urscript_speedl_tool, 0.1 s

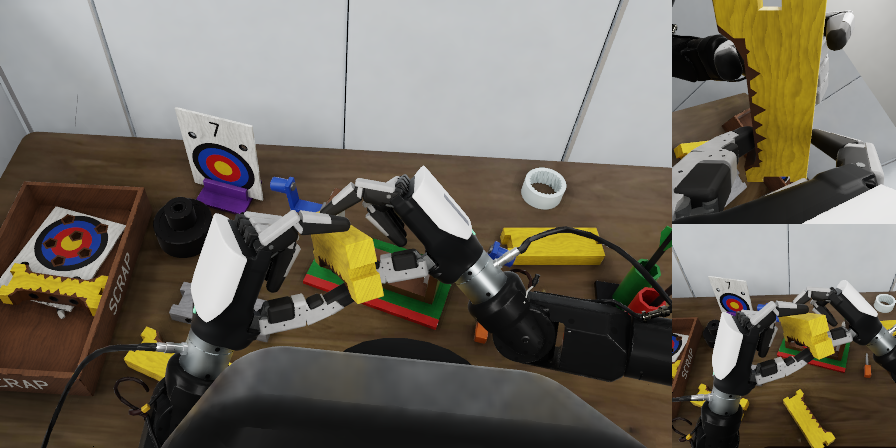R 1 516 379, -98 11 -18, -20 -78 60, 42, tips -5 109 185, -5 171 180, -14 122 115, -33 124 111, -52 128 109. L 4 474 324, 99 -6 16, -12 -91 41, 59, tips 10 102 184, 8 179 179, 17 123 114, 36 124 110, 55 128 108. Camera 815, 0 79 61, 100 0 0

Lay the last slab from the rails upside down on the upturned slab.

speedl(in_tool([-0.015, -0.008, 0.001, 0.01, -0.06, 0.01]), a=5) # right
rq_move(196) # right
set_thumb([0.000, 0.000, 0.000]) # right
set_index([0.000, 0.000, 0.000]) # right
set_middle([0.000, 0.000, 0.000]) # right
set_ring([0.000, 0.000, 0.000]) # right
set_little([0.000, 0.000, 0.000]) # right
speedl(in_tool([-0.008, 0.003, -0.001, 0.00, 0.00, 0.00]), a=5) # left
rq_move(91) # left
set_thumb([0.000, -0.009, 0.001]) # left
set_index([0.000, 0.000, 0.000]) # left
set_middle([0.000, 0.000, 0.000]) # left
set_ring([0.000, 0.000, 0.000]) # left
set_little([0.000, 0.000, 0.000]) # left
